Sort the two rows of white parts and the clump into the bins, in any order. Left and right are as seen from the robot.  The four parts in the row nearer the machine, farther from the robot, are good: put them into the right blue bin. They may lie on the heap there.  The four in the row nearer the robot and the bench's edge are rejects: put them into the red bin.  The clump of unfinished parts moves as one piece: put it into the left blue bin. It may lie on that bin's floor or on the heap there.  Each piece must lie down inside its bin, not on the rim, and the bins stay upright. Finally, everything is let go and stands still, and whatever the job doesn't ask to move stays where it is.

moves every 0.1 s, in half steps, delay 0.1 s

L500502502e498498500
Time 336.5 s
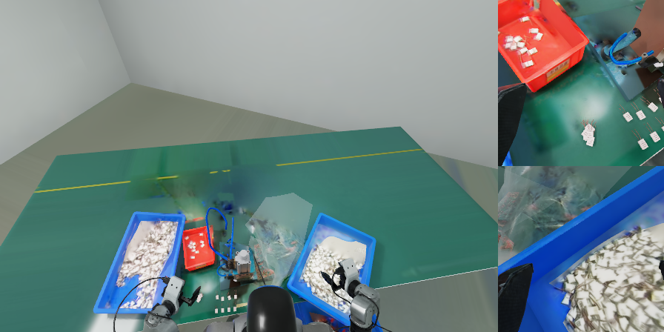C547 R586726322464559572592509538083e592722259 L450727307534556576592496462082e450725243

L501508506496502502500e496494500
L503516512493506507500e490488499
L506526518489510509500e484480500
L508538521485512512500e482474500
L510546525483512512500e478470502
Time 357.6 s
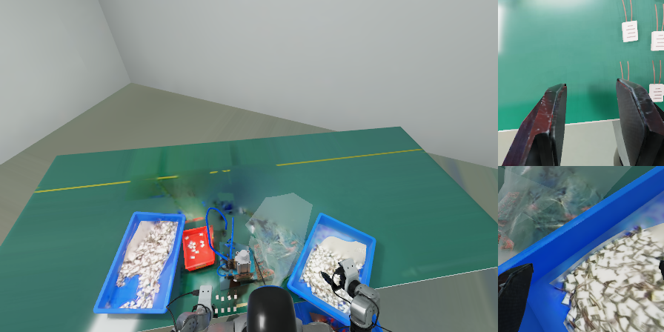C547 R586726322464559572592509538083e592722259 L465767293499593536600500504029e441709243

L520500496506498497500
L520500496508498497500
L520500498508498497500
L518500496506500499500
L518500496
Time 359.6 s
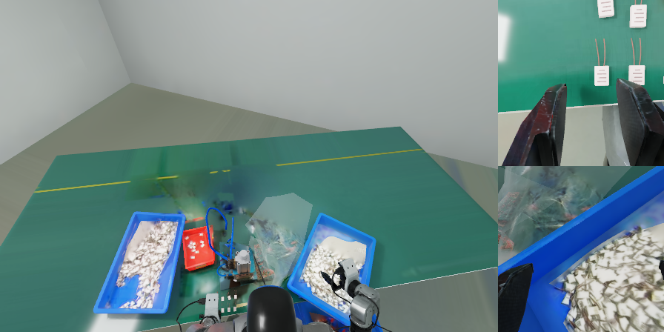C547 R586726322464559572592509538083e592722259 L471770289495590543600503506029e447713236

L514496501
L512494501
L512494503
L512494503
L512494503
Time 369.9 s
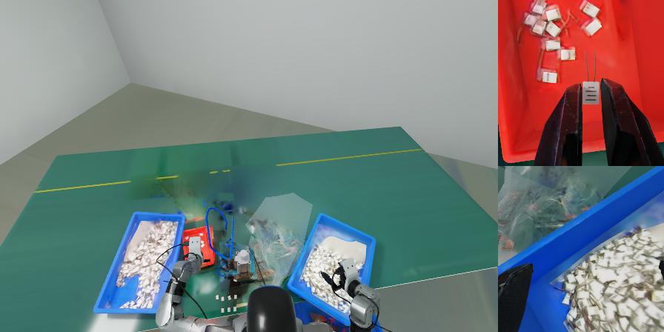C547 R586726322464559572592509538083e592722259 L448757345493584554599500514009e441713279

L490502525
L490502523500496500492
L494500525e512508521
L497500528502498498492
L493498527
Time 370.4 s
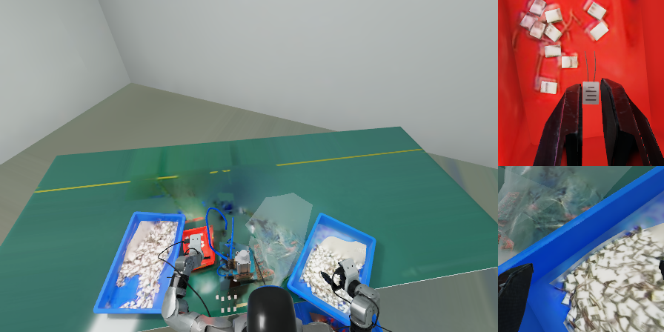C547 R586726322464559572592509538083e592722259 L447762348492587549599500515009e444714284

L491492527504496500492
L496496522502498500492
L498494524
L498494522504498500492
L500494522
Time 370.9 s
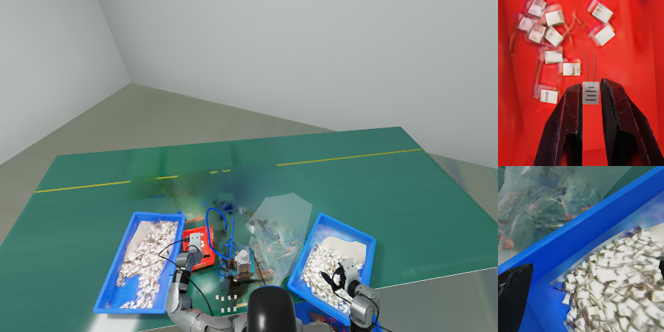C547 R586726322464559572592509538083e592722259 L446765350492588547599500517009e446715287

L500490522504498500492
L500488522
L500488522
L500490520
L500488524506500499492
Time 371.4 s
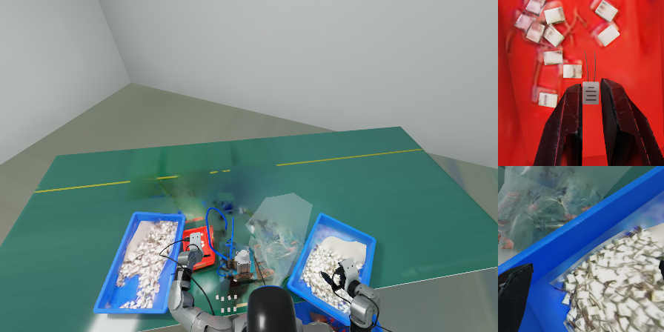C547 R586726322464559572592509538083e592722259 L446767350491589544598501518009e447715289

L500486524506500499492
L500488522
L502490520
L502490522506500499492
L502488524506500497492
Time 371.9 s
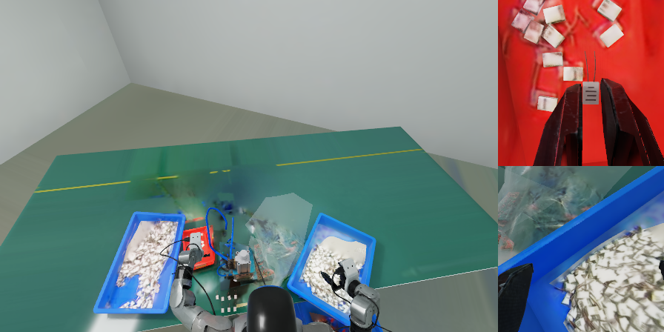C547 R586726322464559572592509538083e592722259 L445769351491590543598501518009e448715291

L500488524
L500488522
L502486520506500501492
L504482522508500501492
L504480520508500499492
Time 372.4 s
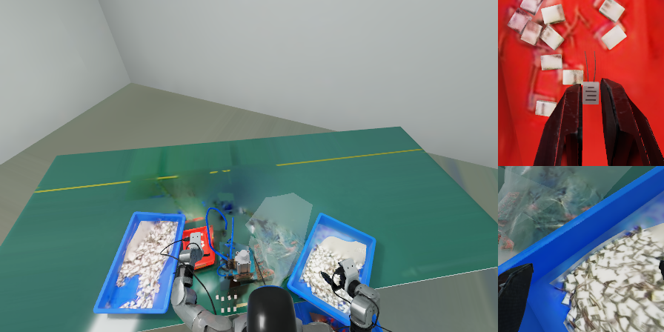C547 R586726322464559572592509538083e592722259 L445770351492591542598500518009e449715292

L502480520508500499492
L502480520508500499492
L502480520508500499492
L504478520508500499492
L504478520508500501492
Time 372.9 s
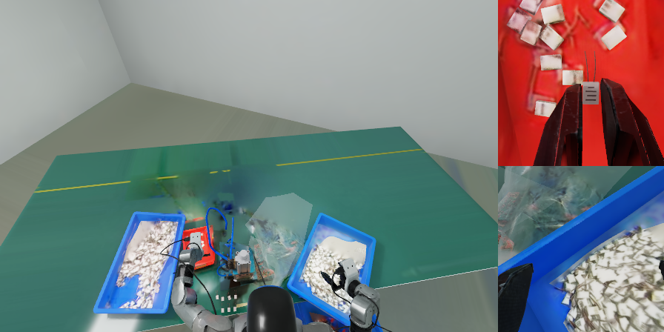C547 R586726322464559572592509538083e592722259 L445770351492591541598500519009e449715292

L504478520508502499492
L504478522510502499492
L504480522510502499492
L502478522508500501492
L502480520508500501492
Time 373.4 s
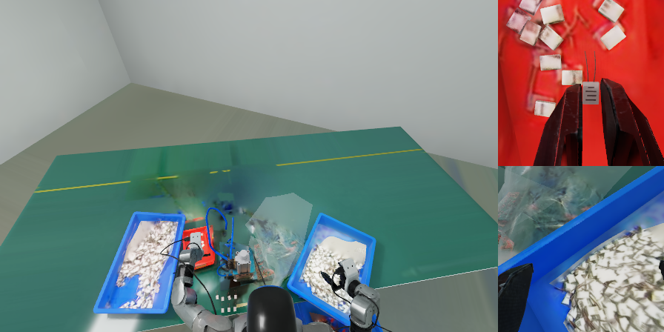C547 R586726322464559572592509538083e592722259 L445770351492591542598500518009e449715292

L502480520508500499492
L504480520508500499492
L504480520508500499492
L504480520508502499492
L504480520508502499492
L504480520508502499514
L502480520508500501510
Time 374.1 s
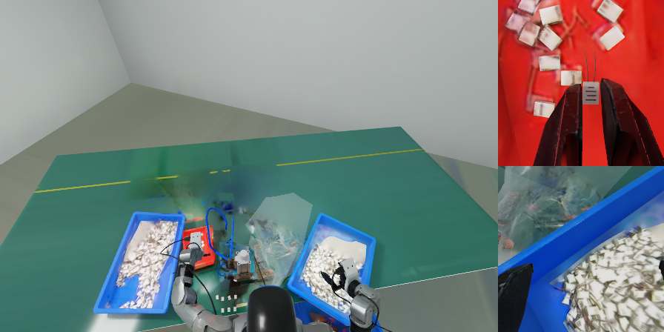C547 R586726322464559572592509538083e592722259 L445770351492591542598500518010e449715292

L502480520508500501507
L502478520508500501500
L504480520508500499500
L504480520508500499500
L506468516510500499500
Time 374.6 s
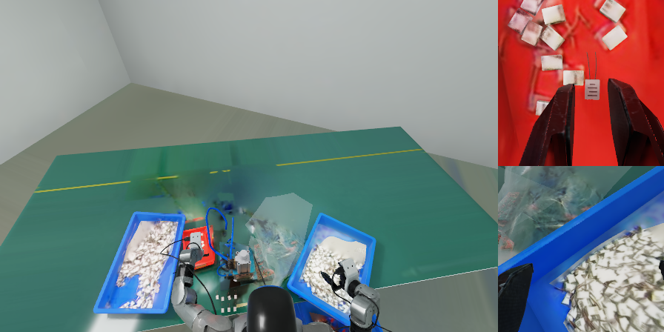C547 R586726322464559572592509538083e592722259 L445770351491591541598501518018e449715292

L507458509512500499500
L511450505514502499500
L513448505514502499500
L513446505514502499500
L514448503514502499500
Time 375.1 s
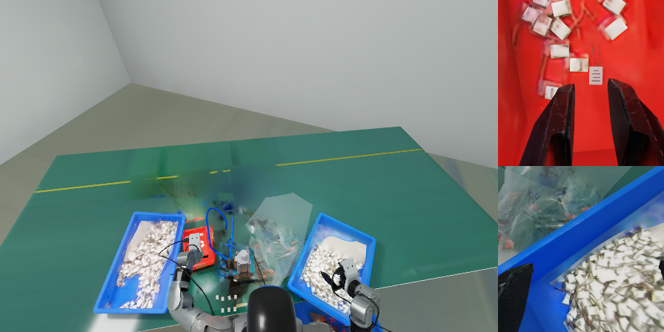C547 R586726322464559572592509538083e592722259 L445766348490590543598502519018e446715288

L514450501516502498500
L514450499516502498500
L514450499516502498500
L514450499516502498500
L514452497518504496500
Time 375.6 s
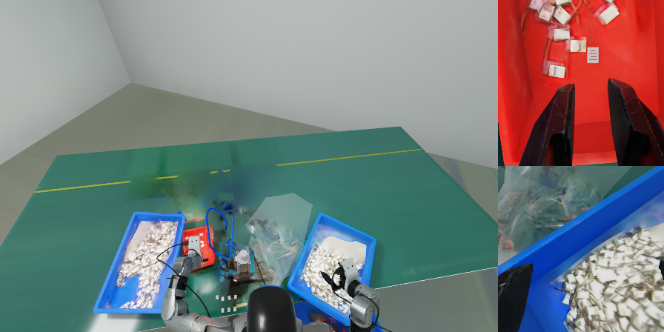C547 R586726322464559572592509538083e592722259 L446761344490588546598502518018e443715282

L514454495518504496500
L514456495518502498500e495512472
L515458492518502498500e499516474
L511460491518502500500
L509460489518504500500
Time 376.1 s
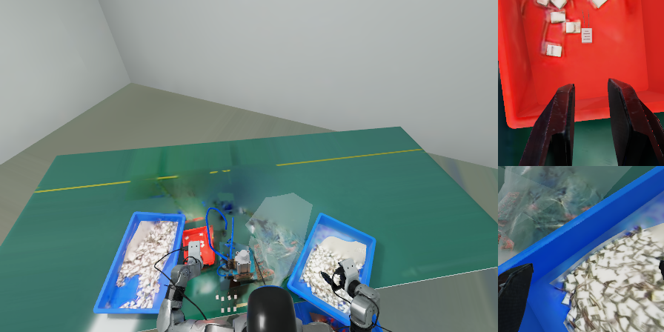C547 R586726322464559572592509538083e592722259 L448757338491586551599501516018e441716274

L511464491518504500500
L511464491518504500500
L513466491516502498500
L513470489514502499500e505514473
L513472489514502499500e508518475
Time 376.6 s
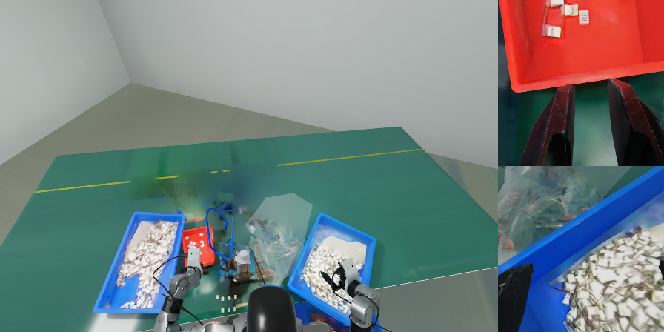C547 R586726322464559572592509538083e592722259 L450755331492583555599501513018e440717266

L515480485512504499500
L512480483510504501500
L515482485510504501500
L517486484508504499500
L519488484506504497500
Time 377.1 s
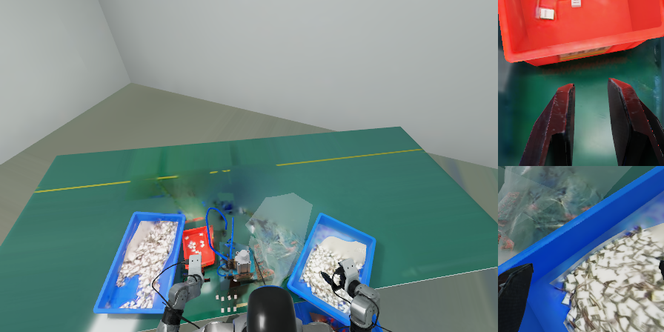C547 R586726322464559572592509538083e592722259 L452755325494582557599500511018e442720260

L519490484506504499500
L519494484504504498500
L521496484
L519496484502502500500
L521498484502502498500e498492484
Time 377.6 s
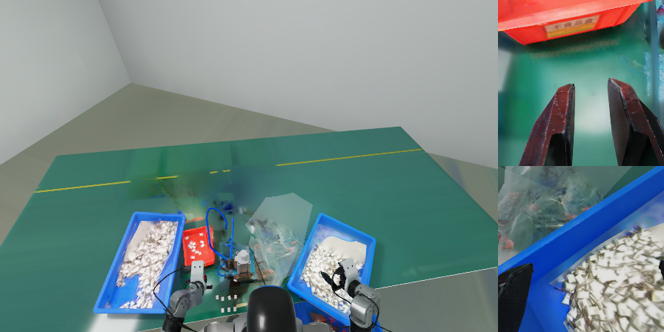C547 R586726322464559572592509538083e592722259 L456756319496583556600499509018e443720255

L521498484502502498500
L523502484500504498500
L525502486500504496500
L523504484498502498500
L524506482498502496500
